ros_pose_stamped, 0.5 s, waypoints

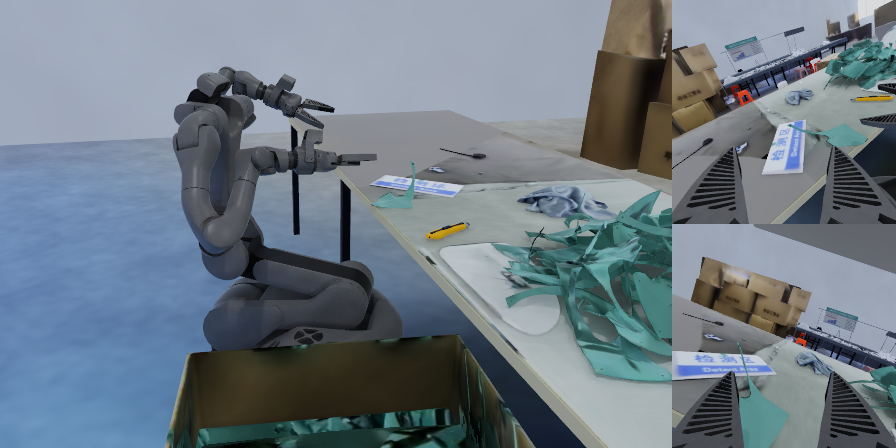R 194 71 159, 85 52 -9, 51 -78 35, 119. L 14 330 245, 94 -1 -34, -11 -95 -29, 119. Base. Camera 447 -1775 619, -17 92 -34, 98 19 0
right_pose: {position: {x: 0.1941, y: 0.0713, z: 0.1587}, orientation: {x: -0.663, y: -0.323, z: -0.673, w: 0.064}}
right_gripper: {position: 0.1190}
left_pose: {position: {x: 0.0143, y: 0.3303, z: 0.2447}, orientation: {x: -0.808, y: 0.129, z: -0.568, w: 0.087}}
left_gripper: {position: 0.1189}
base: {forward: 0.0000, left: 0.0000, turn_left: 0.000}

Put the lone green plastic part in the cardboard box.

right_pose: {position: {x: 0.1938, y: 0.0720, z: 0.1586}, orientation: {x: -0.664, y: -0.323, z: -0.672, w: 0.063}}
base: {forward: 0.0255, left: -0.0006, turn_left: -0.004}
